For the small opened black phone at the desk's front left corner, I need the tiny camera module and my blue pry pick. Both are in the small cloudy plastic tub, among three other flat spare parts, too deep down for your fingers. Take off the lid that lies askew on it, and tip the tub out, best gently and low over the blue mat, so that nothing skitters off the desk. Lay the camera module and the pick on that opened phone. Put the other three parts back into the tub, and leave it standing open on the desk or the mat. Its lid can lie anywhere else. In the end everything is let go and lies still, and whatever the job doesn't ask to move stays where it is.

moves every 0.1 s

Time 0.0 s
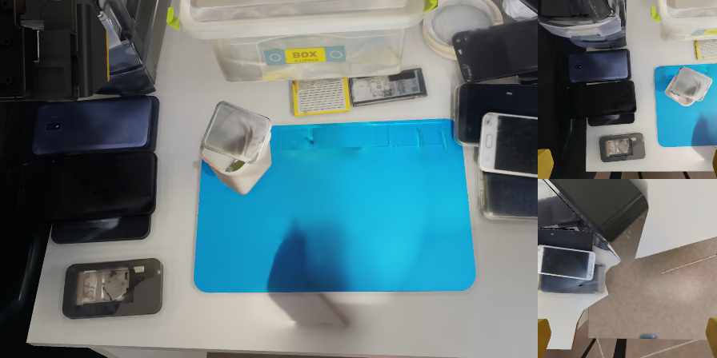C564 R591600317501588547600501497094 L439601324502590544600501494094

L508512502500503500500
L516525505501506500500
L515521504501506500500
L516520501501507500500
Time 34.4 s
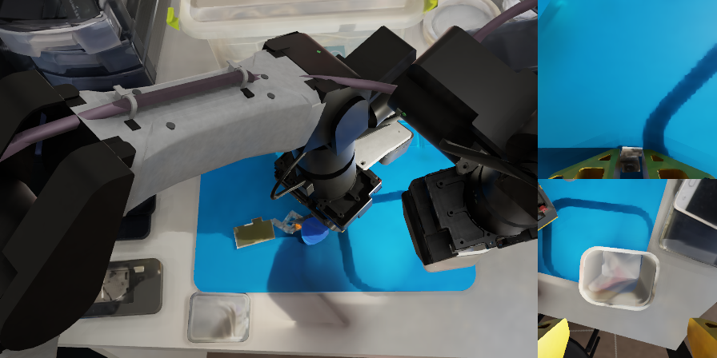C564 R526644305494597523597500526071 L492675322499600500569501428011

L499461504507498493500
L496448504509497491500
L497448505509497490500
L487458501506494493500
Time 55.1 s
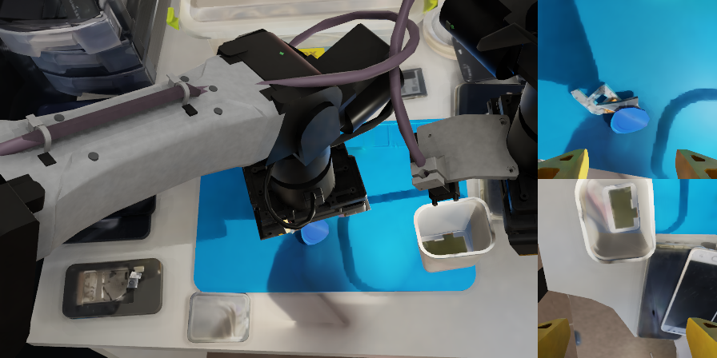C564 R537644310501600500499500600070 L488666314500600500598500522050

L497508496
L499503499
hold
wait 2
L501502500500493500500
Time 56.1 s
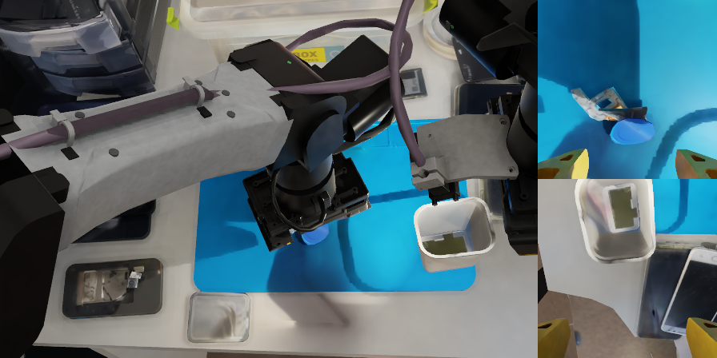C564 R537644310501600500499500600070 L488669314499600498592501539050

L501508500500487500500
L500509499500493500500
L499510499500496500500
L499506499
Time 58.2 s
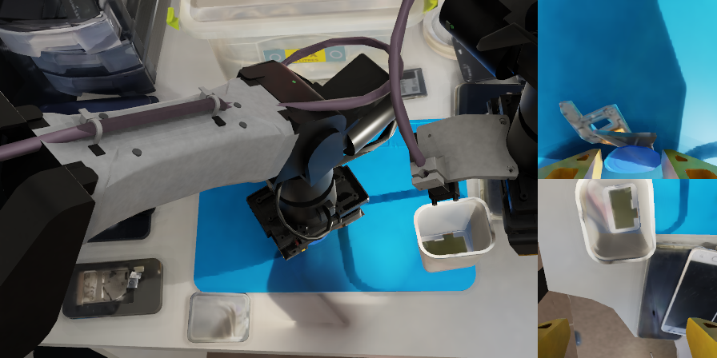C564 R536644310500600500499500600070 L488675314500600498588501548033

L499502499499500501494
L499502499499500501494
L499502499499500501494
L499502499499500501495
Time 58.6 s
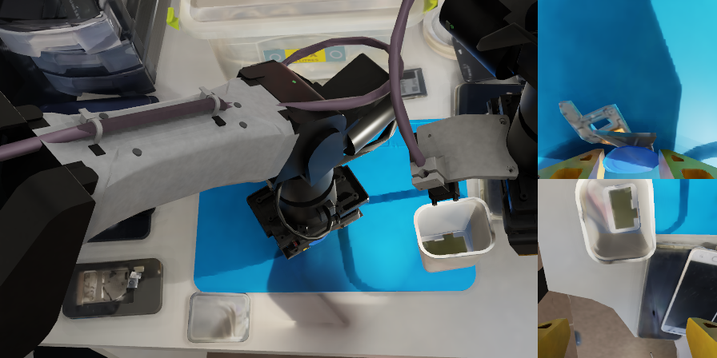C564 R536644310500600500499500600070 L488675314500600498588501548030

L499502499499500501495
L500502499500500500507
L500502499
L499502499
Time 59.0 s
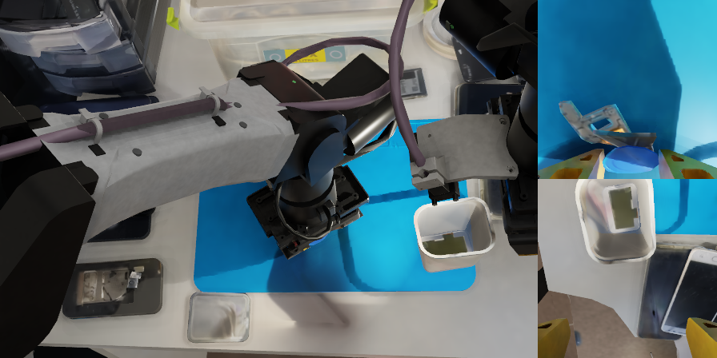C564 R536644310500600500499500600070 L488675314500600498588501548030

L499502499
L499502499
L499502499
L499502499
L499502499
L502488501503500497500
L505473504506500494500
L505472504506500493500
L500459505508503491500
L493450504509505490500
L493454503508505491500
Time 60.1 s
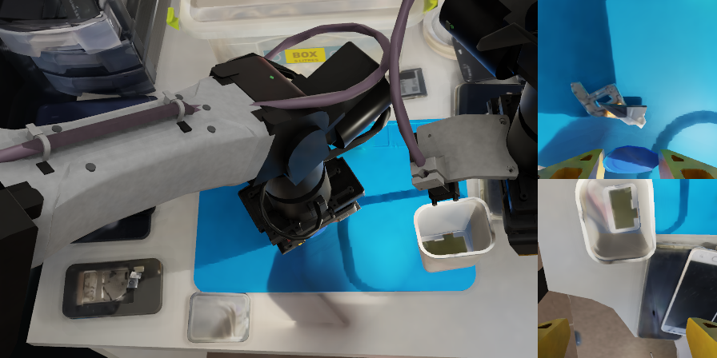C564 R536644310500600500499500600070 L488667314506600503589493546030

L481465499505508495500
L468478494501510500500
L458484490499513503500
L470483495502511501500
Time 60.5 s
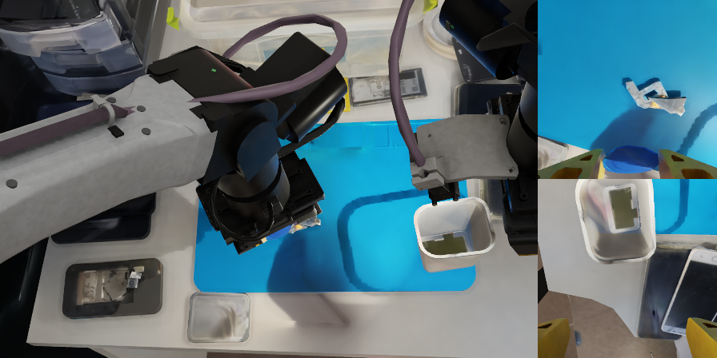C564 R536644310500600500499500600070 L478663311504600500592496540030

L471482495502513500500
L466483493501514501500
L458483491500514502500
L470484495502512500500
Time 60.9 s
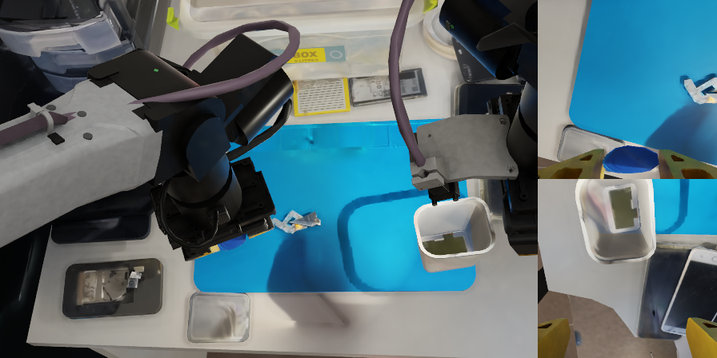C564 R536644310500600500499500600070 L466661308500600496595501530030

R491502501500499500495 L470486496503514499500
R481504503500498500495 L465489494502515500500
R473506504500497500494 L458490491502516501500
R480504501500498500495 L471490495503513500500
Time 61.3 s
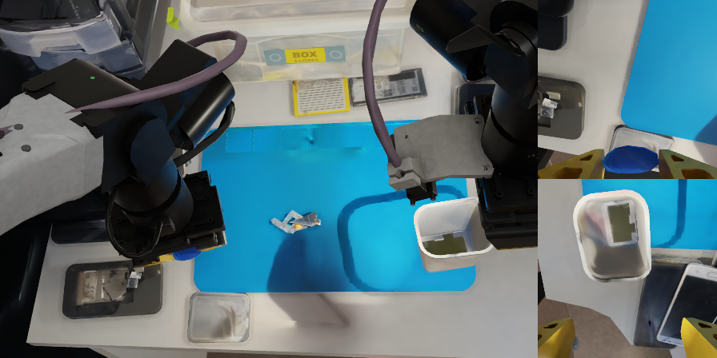C564 R532645311501600499496501600063 L455661306499600494598502520030

R475505502500498500494 L474491496504514499500
R467505506501498500494 L471493497504514499500
R458508506500496500494 L465494495504515499500
R458511505500496500494 L466494495504516499500
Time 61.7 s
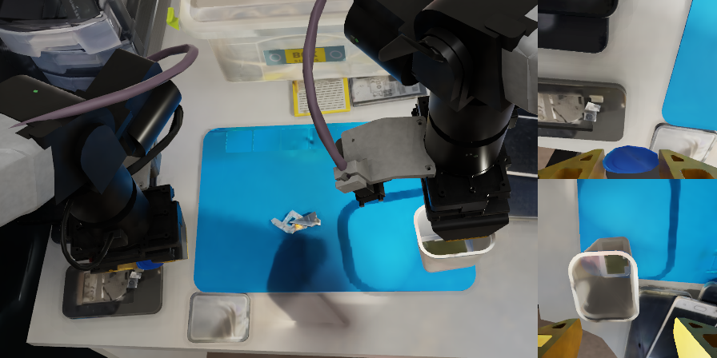C564 R520647313501600499491501600054 L446661304499600494599502510030

R459511505501496500494 L468495495504516500500
R466510504501496500494 L473495496504515500500
R466511504501495500494 L473496496504514500500
R465513505501494500494 L472496495504514500500
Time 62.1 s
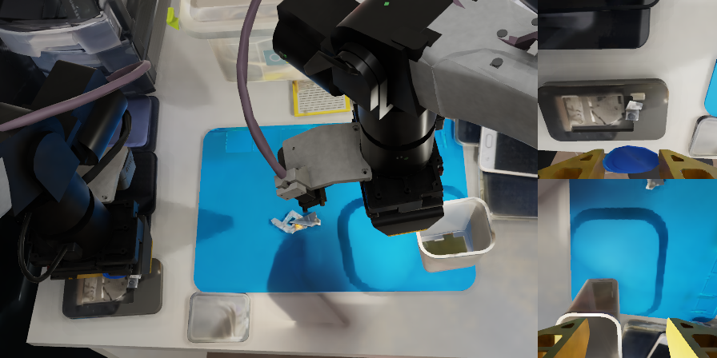C564 R508651315501600499485501599045 L437662302499600494600501500030

R465514504501493500494 L472497496504514500500
R468515503500493500494 L474497496505514500500
R473512503500494500500 L479500497504514501500
R475511503500494500500 L483502498504513501500
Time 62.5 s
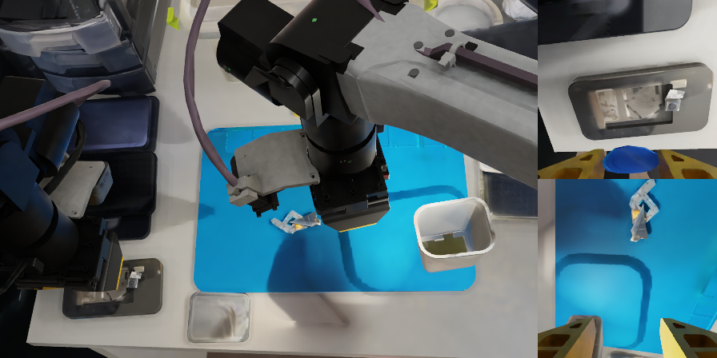C564 R497656318500600500480500598038 L429663299499600493599500490030

R478510501500494500500 L487504501505512501500
R480510500500493500500 L490505502505510501500
R484510499500494500500 L493505503505509501500
R486510499500494500500 L495505503505508501500
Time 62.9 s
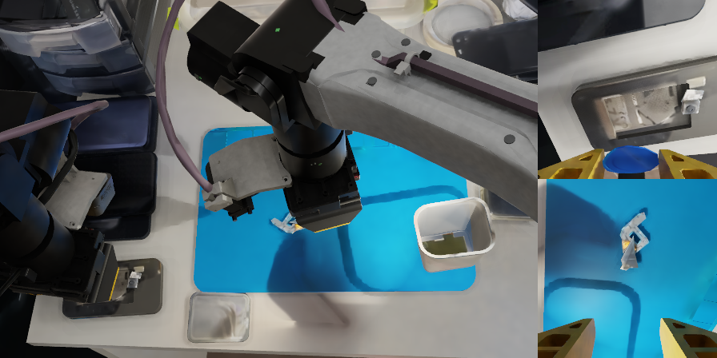C564 R491658319500600500476500597038 L427667299499600494598500481030

R489511499500494500500 L495506503504507501500
R491511499500495499500 L495507503503507501500
R494512498500495499500 L496507503503506501500
R495513498500495500500 L496508502503506501500
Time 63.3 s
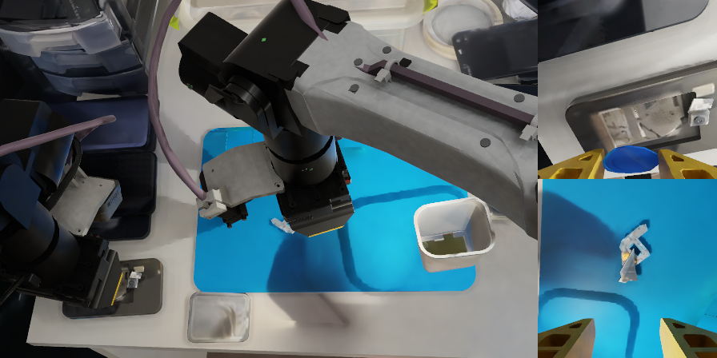C564 R489661319500600500473500596038 L427670299499600495597499476030

R496510498500496500500 L496504502503505501500
R499512497500496499500 L496500502502503501500
R500515496499496498500 L496498503503502501500
R501517495499496498500 L496497504503501501500
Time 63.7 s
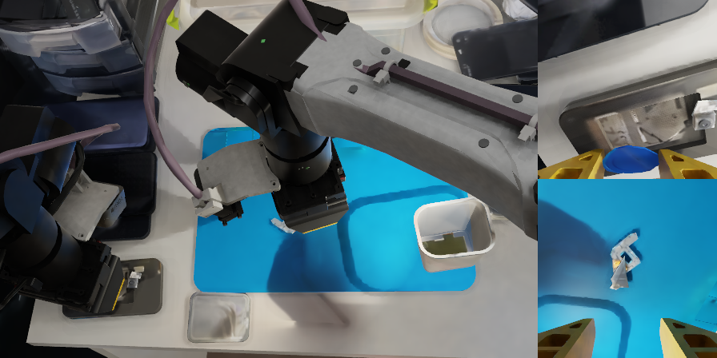C564 R488662320498600502472498596038 L427672299499600494596499473030

R503519494498496497500 L496497504503501501500
R504520493498496497500 L496497504503501501500
R503519493498496497500 L497497504503501501500
R503516493498497497500 L499497503503501500500
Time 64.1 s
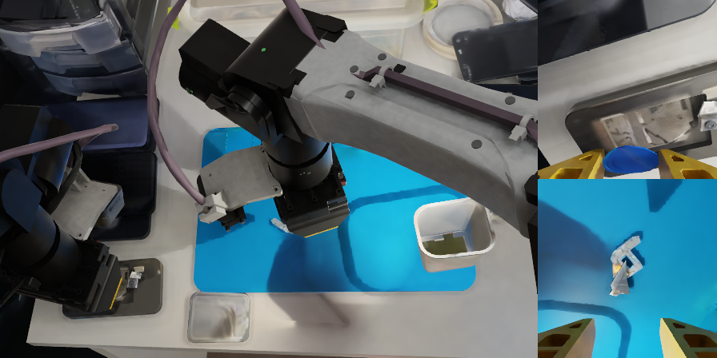C564 R488664320499600501471498596038 L426672300498600495596500473030

R503513494499497498500 L499497502
R503512494499497498500 L500498501
R503510493498497498500
R502508494499497498500
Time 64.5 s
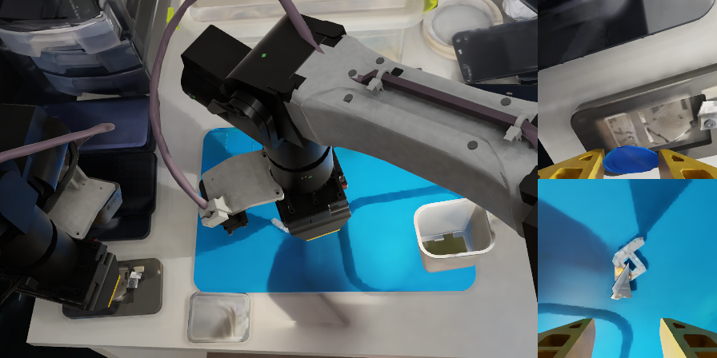C564 R488666320499600501470499595038 L426671300499600497596500472030

R502506495
R501505497
R501502499
hold
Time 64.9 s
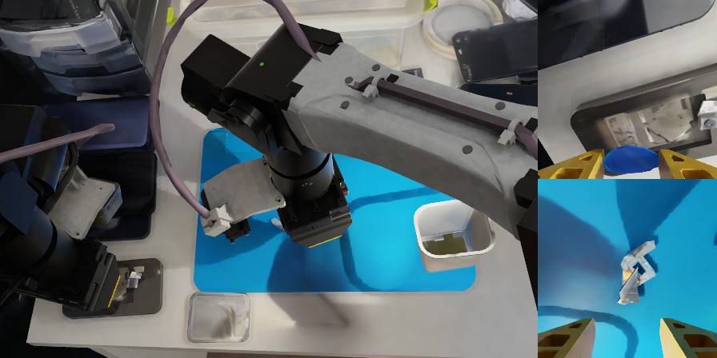C564 R489667318500600500468500595038 L426671300499600497596500472030

hold
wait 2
R501504501 L500503498
R502508501500498500500 L500507496
R503510501 L500506496
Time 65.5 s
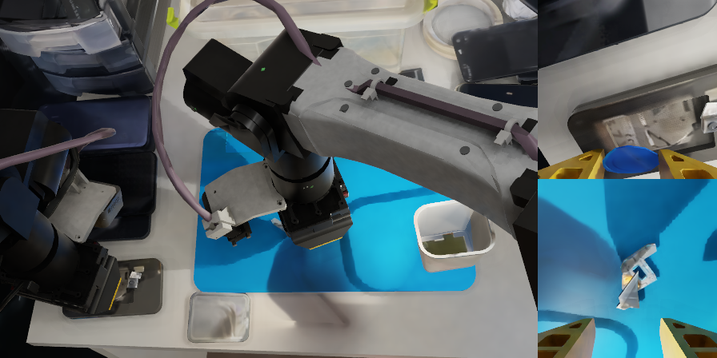C564 R489668318500600500467500594038 L426672300499600498596501472030

R504510501500497499500 L500503498
R504509502500497499500 L500500500500500501514
R504510502500497499500 L500500500500500501512
R504511502 L500500500500499500506
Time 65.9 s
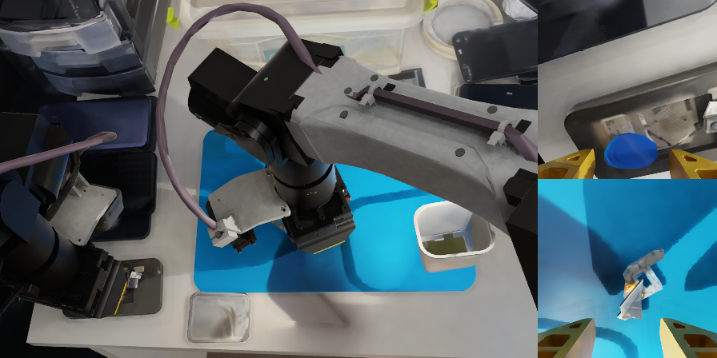C564 R489671318500600500464500593038 L426673299499600497596501472042

R504512502
R505512502 L501490506506500499500
R505513502499500498500 L502480511513500499500
R505510502 L504470514518502497500
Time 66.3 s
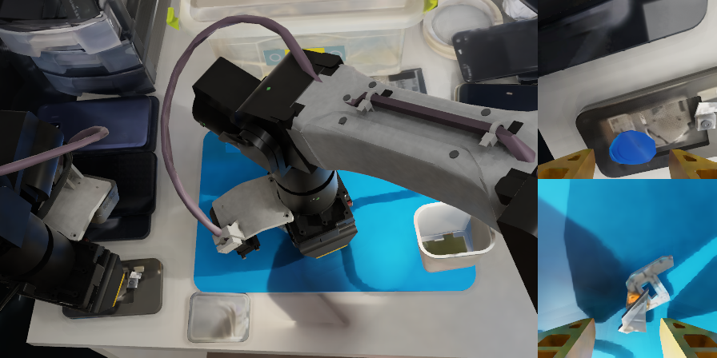C564 R489675318500600500462500593038 L426669302500600507596502472042

R504507502 L505468512517505496500
R503504502500501499495 L508467506514510495512
R502502502500501499495 L511467503511514494512
R502502502500501499494 L511474504508513494506
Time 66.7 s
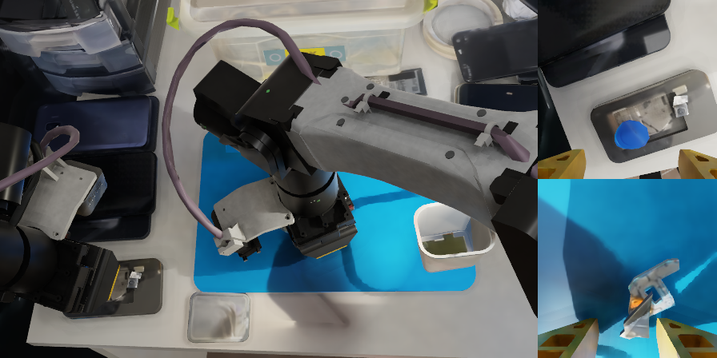C564 R489675317500600500462501593033 L428660303505597522594503465053

R502502502500501499494 L512472508508513494510
R502502501500500499494 L511472507508512494510
R501502501500500499494 L511470508509512494500
R501502501500500499494 L510474508508510495500
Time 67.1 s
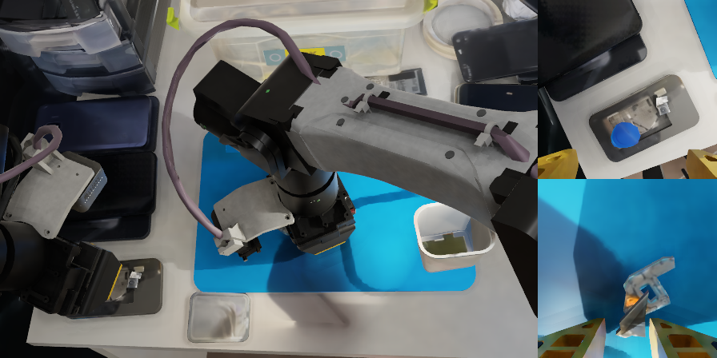C564 R489675318500600500462501593024 L430654304511595528590502456063

R501502501500500499494 L509477507507509495507
R501502501500500499494 L508479505506508496507
R501502501500500499494 L508479505506508496500
R501502501500500500494 L507480506505507496500
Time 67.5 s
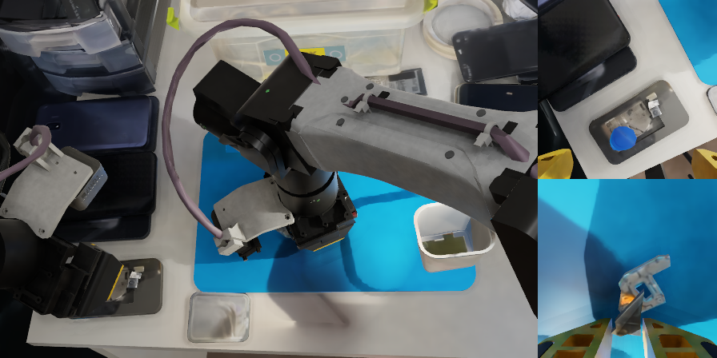C564 R489675318501600500462501593016 L432651304516594531587502450069

R501502501500500500494 L507480506505507496500
R501502501500500499494 L507480506505506496500
R502502501500500499495 L506482505505505496500
R501502501500500500507 L505485505504504497500
